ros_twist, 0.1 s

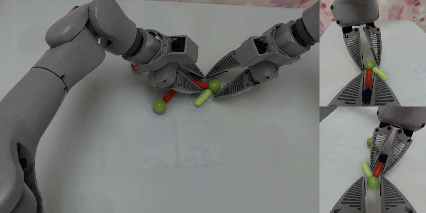R 519 -101 30, -13 50 -86, 97 25 0, 44. L 527 -57 30, -13 -67 -73, -98 19 0, 26. Camera 285 132 799, 23 -11 -97, -8 -99 9

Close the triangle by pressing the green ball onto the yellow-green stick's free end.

right_twist: {linear: {x: 0.000, y: 0.000, z: 0.000}, angular: {x: 0.00, y: 0.00, z: 0.00}}
right_gripper: {position: 0.046}
left_twist: {linear: {x: 0.000, y: 0.000, z: 0.000}, angular: {x: 0.00, y: 0.00, z: 0.00}}
left_gripper: {position: 0.027}
